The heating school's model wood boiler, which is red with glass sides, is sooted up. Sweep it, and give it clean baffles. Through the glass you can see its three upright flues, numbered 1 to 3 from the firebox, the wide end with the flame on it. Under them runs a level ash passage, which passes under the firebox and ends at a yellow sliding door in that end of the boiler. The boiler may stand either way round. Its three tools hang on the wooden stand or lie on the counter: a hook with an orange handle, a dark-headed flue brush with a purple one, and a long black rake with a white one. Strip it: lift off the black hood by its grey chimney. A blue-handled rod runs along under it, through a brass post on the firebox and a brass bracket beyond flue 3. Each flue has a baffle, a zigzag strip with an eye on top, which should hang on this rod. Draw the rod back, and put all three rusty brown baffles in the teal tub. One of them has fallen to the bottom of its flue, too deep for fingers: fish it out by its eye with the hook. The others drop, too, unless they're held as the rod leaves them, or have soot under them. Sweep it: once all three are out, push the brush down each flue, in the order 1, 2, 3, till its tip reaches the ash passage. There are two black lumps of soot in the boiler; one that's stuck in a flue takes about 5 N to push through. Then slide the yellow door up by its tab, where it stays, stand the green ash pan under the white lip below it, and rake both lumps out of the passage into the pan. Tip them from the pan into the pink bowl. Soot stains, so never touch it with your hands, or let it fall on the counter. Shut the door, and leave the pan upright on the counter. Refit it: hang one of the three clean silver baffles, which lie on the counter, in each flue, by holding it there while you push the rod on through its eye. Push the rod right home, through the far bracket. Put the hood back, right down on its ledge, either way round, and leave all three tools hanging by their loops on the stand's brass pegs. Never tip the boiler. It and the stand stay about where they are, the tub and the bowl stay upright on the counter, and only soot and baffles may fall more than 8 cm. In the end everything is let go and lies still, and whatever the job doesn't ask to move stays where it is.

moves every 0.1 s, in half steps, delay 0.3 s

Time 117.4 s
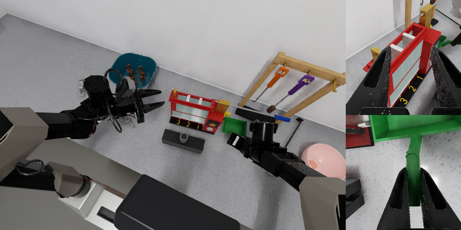C565 R563666298490587548587531461014 L491612318594514531531501405040

R498496501
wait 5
R501510502503502501490
R499522503505504502490
R491526500503504503490
R487522500
R483516501
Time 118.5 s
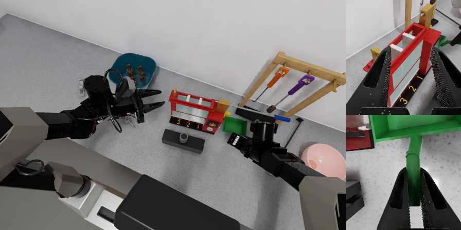C565 R564666299490586550586532462014 L491612318594514531531501405040

R482508504
R484506503
R484504503
R483502506
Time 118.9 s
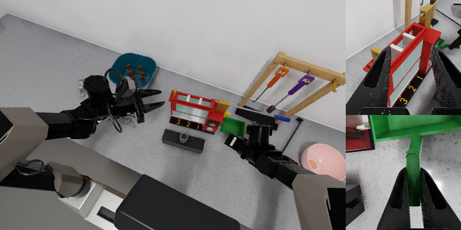C565 R561669299489586551586534461014 L491612318594514531531501405040

R483500506
R489500505
R495502503
hold
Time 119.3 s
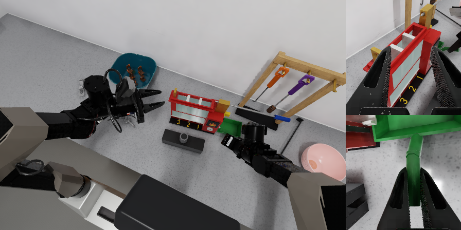C565 R559670300489586550586534461014 L491612318594514531531501405040

R498502501500502500521
R498502501500502500521
R498502501500502500515
hold
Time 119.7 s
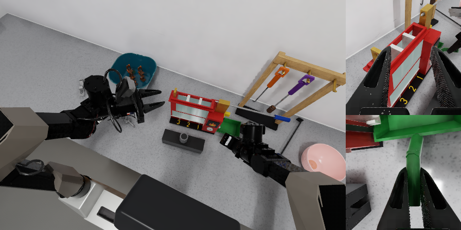C565 R558670300489586550586534461016 L491612318594514531531501405040

hold
hold
hold
hold
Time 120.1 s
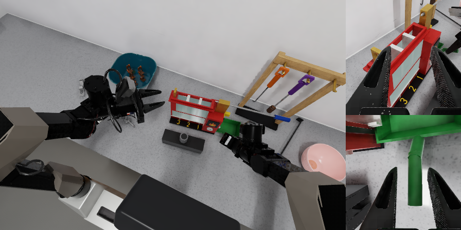C565 R558670300490585551585534460033 L491612318594514531531501405040

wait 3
R504472480500498500500
R507442464
R512440464498482496500
R513456472495466494500
R519480478491466495500
R520488482491466495500
R519488485492464493500
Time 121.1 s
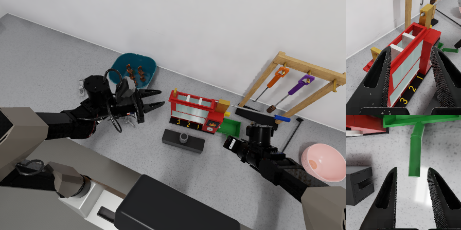C565 R558661295487586549590532469033 L491612318594514531531501405040

R519488485492466493500
R517492485491466495500
R519496485491466495500
R521498484490466493500
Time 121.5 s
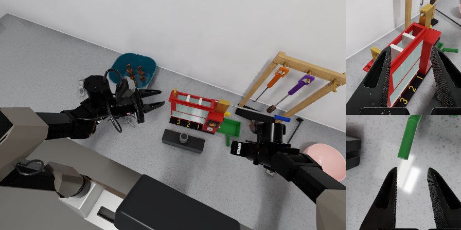C565 R561658290480590539596525493033 L491612318594514531531501405040

R520498482490464493500
R519500485490464493500
R519502485489466494500
R519504485489466496500
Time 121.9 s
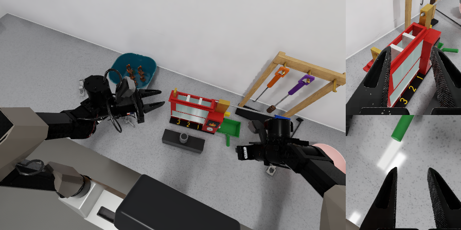C565 R564657287476593527596520517033 L491612318594514531531501405040

R521504484491466495500
R521504484490466493500
R520504486492464493500
R518504487492464493500
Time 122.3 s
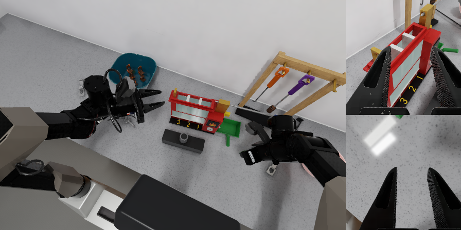C565 R568658283474596514589518542033 L491612318594514531531501405040

R520506486492466493500
R518506487492466493500
R518506487494464492500
R519504489494464492500
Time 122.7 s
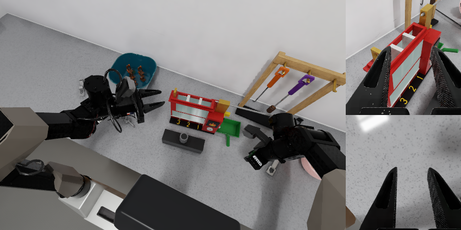C565 R571658280478597502576516563033 L491612318594514531531501405040

R517504490494464492500
R517506490496464491500
R517506490496464491500
R517506488496464491500
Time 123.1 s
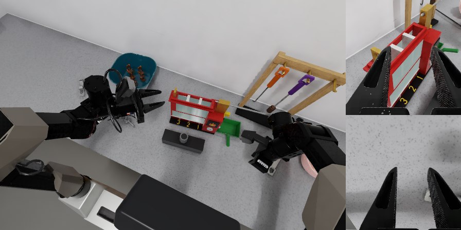C565 R575659278485599493557514581033 L491612318594514531531501405040

R516506491496464491500
R514506492496464491500
R516506491497464488500
R516508491497464488500
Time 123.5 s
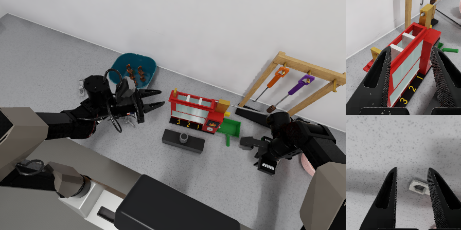C565 R579660276495599489535512593033 L491612318594514531531501405040

R516508491495464489500
R519506493497464488500
R520506495497464488500
R520506495495464489500
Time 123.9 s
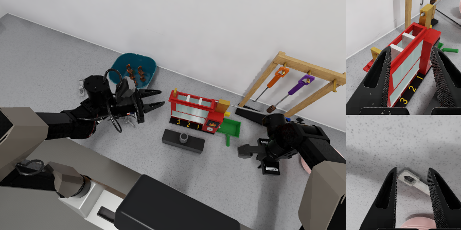C565 R582662274507599485510514599033 L491612318594514531531501405040

R520508495494464487500
R521508497494464487500
R521508497492464488500
R524508500491466489500
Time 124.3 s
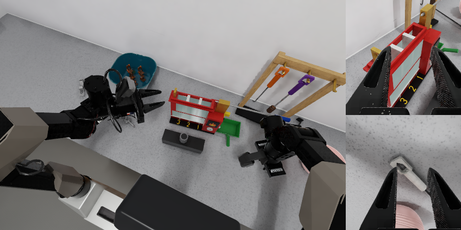C565 R587663274520597486485517597033 L491612318594514531531501405040

R525510502490466487500
R526512504488466488500
R526512504486466489500
R527512505487470491500
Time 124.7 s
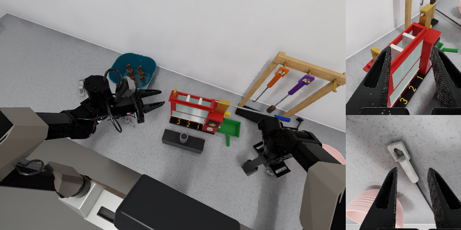C565 R592664274532594488462525589033 L491612318594514531531501405040

R522512505488476492500
R520510504490480493500
R512506501494490496500
R511506499495492498500
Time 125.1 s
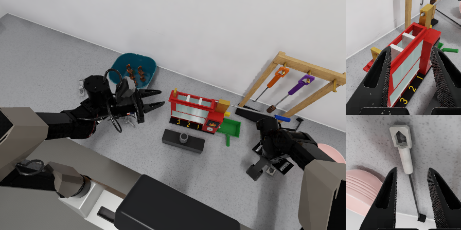C565 R596666276542590489444535575033 L491612318594514531531501405040

R514506502494488496500
R517506503493486494500
R516508501491484495500
R512508501492490497500
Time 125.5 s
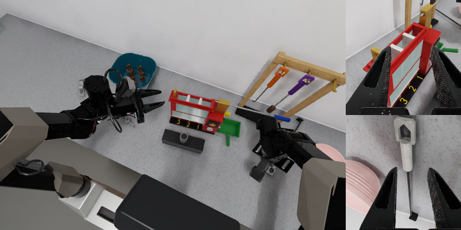C565 R599667277546588490438540568033 L491612318594514531531501405040

R508506498
R504504498
hold
hold
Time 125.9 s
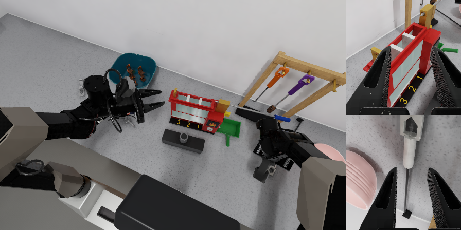C565 R601668277550586490434545561033 L491612318594514531531501405040

hold
hold
hold
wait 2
R505512497500500500491
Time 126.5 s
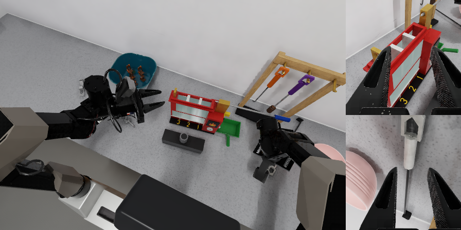C565 R601668277550586490434545560033 L491612318594514531531501405040

R514524496500500500491
R519532493498500501495
R519534493
R509522496
R507520497
R508520498
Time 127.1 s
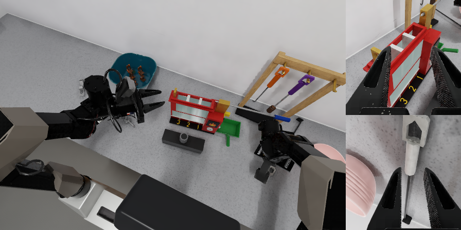C565 R604672277550586490434546560025 L491612318594514531531501405040

R510522498
R505514496
R504512498
R504512498
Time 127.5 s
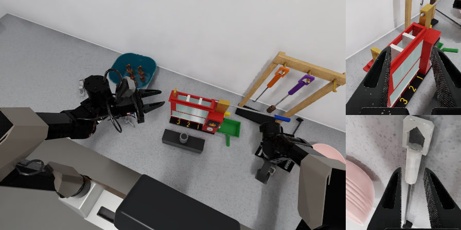C565 R606676277550586489434546560025 L491612318594514531531501405040

R505516497
R505516497
R505514497
R502510499499500503475
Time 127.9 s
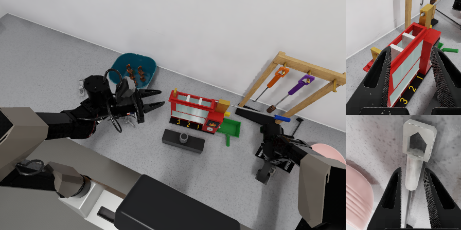C565 R608678276550586489434546560025 L491612318594514531531501405040

R499508498499500503475
R499506498499500503485
R497506497499500503485
R497506497499500503485
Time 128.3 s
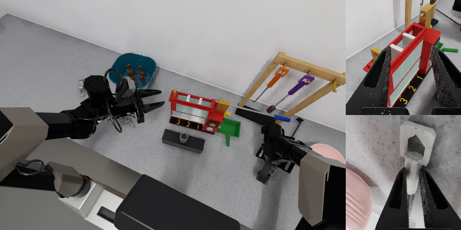C565 R609679276550586489434546560016 L491612318594514531531501405040

R497506499
R497506499
R497506499
R497506499
R497506499
R499504498
R499504498
R499504498
R497504499
R499504498
R497504499
R499504498
R499504498
R497504499500500500514
R497504499500500500505
R499504498
R497506499
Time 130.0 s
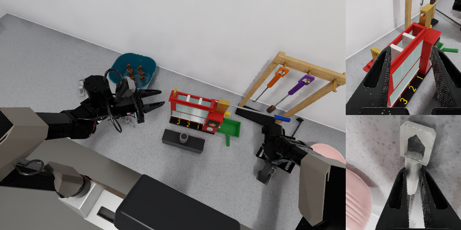C565 R609679276550586489434545560016 L491612318594514531531501405040

R497504499
R497504499
R497504499
R497506499
